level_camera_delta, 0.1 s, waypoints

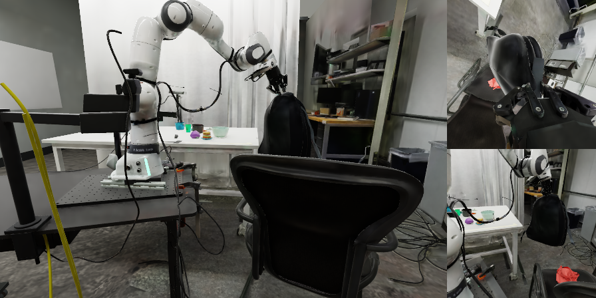R 332 -24 1189, 51 84 19, 80 -54 26, 27. Camera 330, 0 24 97, 100 0 0

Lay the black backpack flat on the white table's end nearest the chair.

R511494552499499494473
